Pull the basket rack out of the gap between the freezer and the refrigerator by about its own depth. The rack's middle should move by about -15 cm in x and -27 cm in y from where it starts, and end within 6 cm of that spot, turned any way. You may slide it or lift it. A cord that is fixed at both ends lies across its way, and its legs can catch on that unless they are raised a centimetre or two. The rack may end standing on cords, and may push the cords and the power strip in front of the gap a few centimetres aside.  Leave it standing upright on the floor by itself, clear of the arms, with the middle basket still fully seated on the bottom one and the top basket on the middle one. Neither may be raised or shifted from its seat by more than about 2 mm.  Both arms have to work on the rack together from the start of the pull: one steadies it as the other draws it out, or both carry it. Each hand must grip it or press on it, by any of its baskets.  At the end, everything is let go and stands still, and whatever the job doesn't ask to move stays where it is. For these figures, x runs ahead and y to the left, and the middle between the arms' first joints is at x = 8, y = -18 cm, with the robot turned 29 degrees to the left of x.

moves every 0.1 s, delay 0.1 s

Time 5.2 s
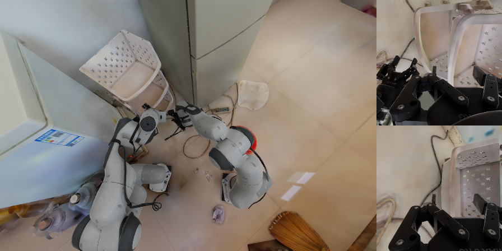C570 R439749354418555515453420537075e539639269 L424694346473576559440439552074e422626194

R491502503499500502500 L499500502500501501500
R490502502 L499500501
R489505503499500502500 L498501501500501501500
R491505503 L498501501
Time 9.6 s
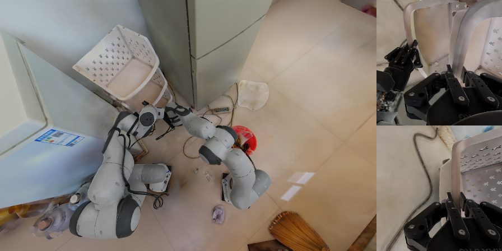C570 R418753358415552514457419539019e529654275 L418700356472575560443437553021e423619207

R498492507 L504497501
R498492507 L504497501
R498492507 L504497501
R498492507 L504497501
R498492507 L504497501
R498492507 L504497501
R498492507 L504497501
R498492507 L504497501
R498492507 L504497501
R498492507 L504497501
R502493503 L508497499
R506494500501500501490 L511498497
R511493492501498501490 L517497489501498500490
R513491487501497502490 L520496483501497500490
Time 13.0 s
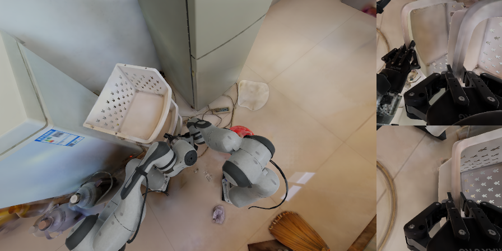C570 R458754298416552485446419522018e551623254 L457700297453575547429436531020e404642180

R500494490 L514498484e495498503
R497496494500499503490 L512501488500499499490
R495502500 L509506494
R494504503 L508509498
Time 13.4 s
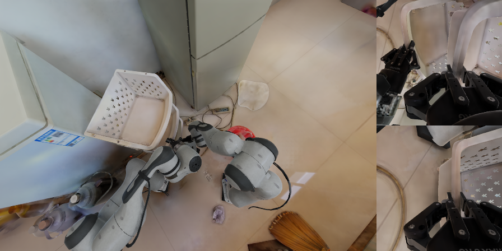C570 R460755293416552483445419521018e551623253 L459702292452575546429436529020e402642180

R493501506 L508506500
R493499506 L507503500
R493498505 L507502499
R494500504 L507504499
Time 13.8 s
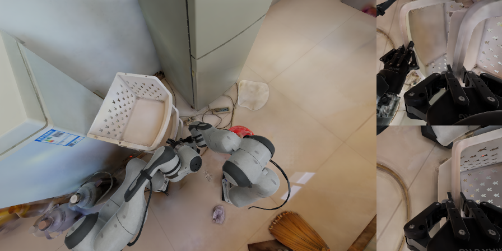C570 R460759293416552483446419521018e550624255 L458705292452574546429436529020e403642180

R495501504 L507504499
R497502502 L505504499
R498503501 L504505499
R500504500 L503505499
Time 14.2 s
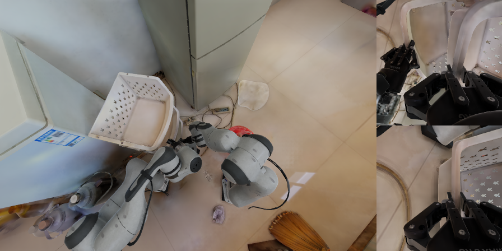C570 R459760293415550484447418521018e550625257 L459707292452574547429436529020e402642180

R500503501 L502504500
R500502501 L501503500
L501503500
L501502500
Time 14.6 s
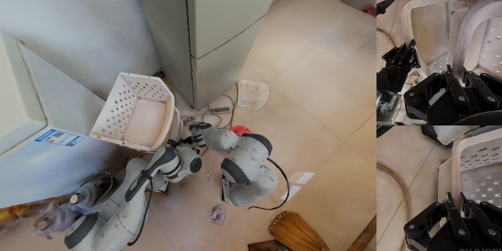C570 R459760293415550484448418521018e549625257 L460707292453575547429436530021e402642180

L501502500
L501502500
L501502500
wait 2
R500500501500500499534 L500501500500500500532
R500500501500500499534 L500501500500500500532
R500500501500500500534 L500501500500500500532
R498498496500499501525 L502497501501501500524
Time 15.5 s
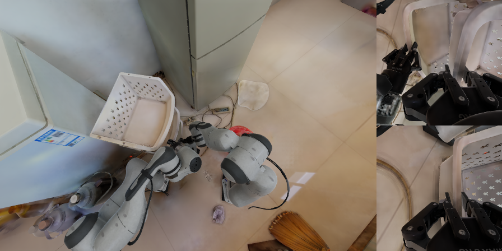C570 R459761294415551484447418521035e549626257 L459708292453575546428437530037e402641181

R501500498500500500517 L501497501501500500515
R500499499500500500508 L500498500500500500507
R500498499 L499499500
hold
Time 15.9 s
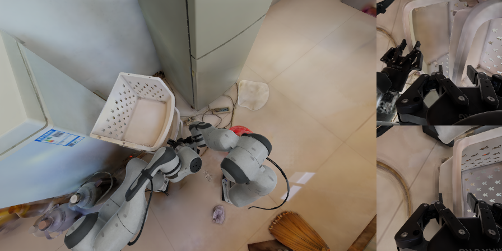C570 R459761293415551484447418521052e549626257 L460708292453575547428437530052e402641181

hold
hold
hold
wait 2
R509494502500500500514 L505491495500500500514
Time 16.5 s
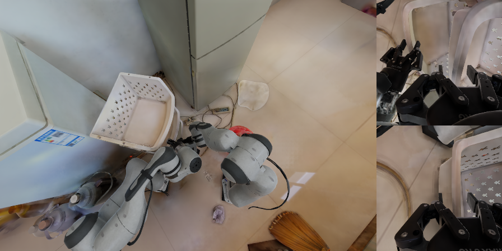C570 R459760293415551484447418521052e551625256 L460708292453575547428437530052e402642181

R519487504500500500514 L510482490500500500514
R530479505500500501512 L519474485500500500512
R535477503 L523474484
R527482501 L520483490
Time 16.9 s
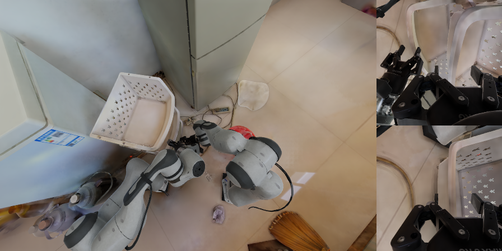C570 R470753295415550484448417521066e555621252 L466698287454575548428437530066e402641181

R516488500 L513491496
R508494499 L509497499
R508495500 L508496498
R508494501 L507496497
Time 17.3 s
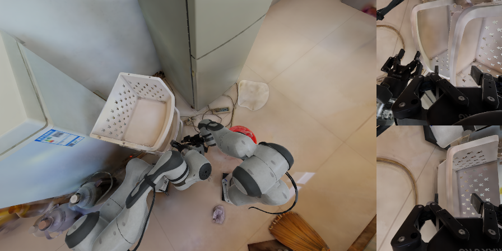C570 R475750295415550484448418521066e559618247 L470695286454575548429437530066e405639182

R506495500 L506497498
R505496499 L507498499
R506496500 L506498499
R507495501 L506498499
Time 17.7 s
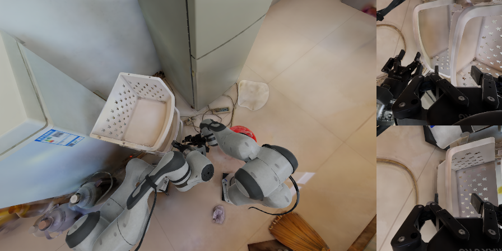C570 R477748295415550484448418521066e561617245 L472694285454575547429437530066e406638183

R504497501 L504499499
L503500499
hold
hold
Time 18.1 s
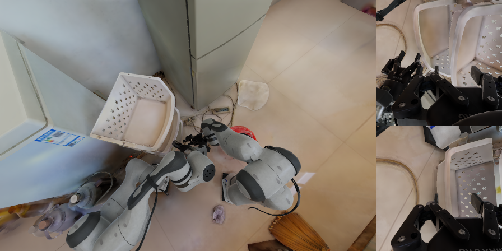C570 R478747295415550484448418521066e562617244 L473693285453575547428437530066e407638183

hold
hold
hold
hold
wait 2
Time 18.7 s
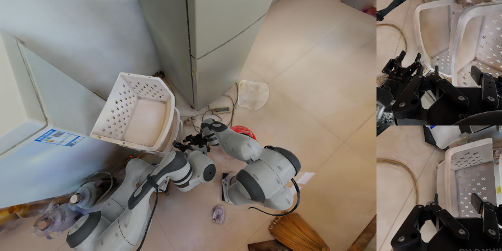C570 R478747295415550484448418521066e562617244 L473693285453575547428437530066e407637183

hold
hold
hold
hold
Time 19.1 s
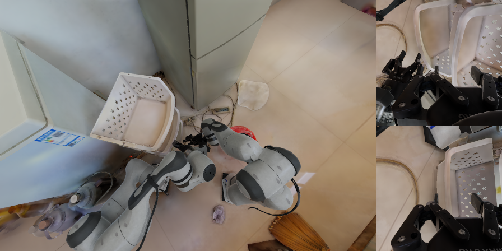C570 R478747296415550484448418521066e561617244 L473693285453575547428437530066e407637183

hold
hold
hold
hold
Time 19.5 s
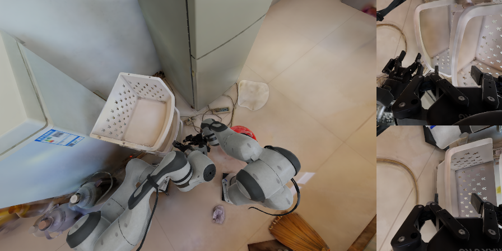C570 R478747296415550484448418521066e561617244 L473693285453575547428437530066e407637183

done
